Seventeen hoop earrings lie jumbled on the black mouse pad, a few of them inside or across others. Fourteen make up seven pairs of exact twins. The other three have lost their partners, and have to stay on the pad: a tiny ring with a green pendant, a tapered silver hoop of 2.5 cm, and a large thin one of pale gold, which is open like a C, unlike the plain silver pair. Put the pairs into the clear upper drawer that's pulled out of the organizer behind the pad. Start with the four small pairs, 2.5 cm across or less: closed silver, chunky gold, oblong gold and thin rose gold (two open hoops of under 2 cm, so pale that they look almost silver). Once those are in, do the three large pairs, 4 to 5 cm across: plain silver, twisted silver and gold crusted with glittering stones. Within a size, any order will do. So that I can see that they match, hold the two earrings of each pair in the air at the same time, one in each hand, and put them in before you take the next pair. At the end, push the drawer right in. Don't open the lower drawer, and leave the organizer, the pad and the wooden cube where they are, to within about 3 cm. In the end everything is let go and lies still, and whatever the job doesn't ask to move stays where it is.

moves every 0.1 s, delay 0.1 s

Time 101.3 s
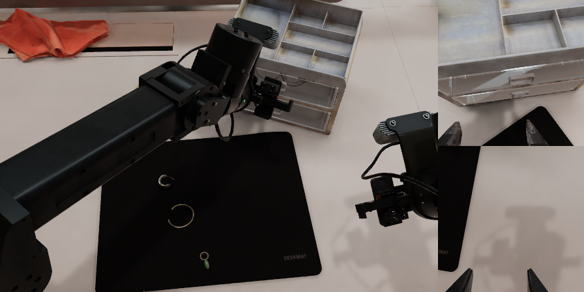C555 R560637328487587548597500526037 L513636378533562571591500458049

done
